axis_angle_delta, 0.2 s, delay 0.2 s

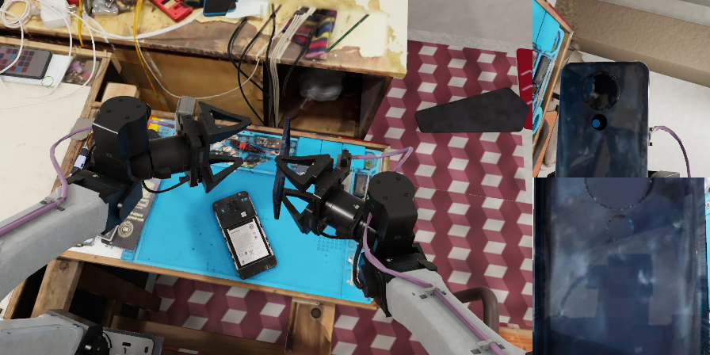R 303 -24 184, 44 87 -23, -27 -12 -95, 76. L 345 56 201, 47 -84 -26, 30 -13 95, 88. Camera 53 -37 798, 37 6 -93, 16 -99 0

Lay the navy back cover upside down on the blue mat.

right position: -1.4 -1.0 -1.8; rotation: -0.80 -0.38 0.46 22.1; gripper: 7.1
left position: -2.4 0.6 -4.3; rotation: 0.86 0.49 -0.12 24.9; gripper: 9.0
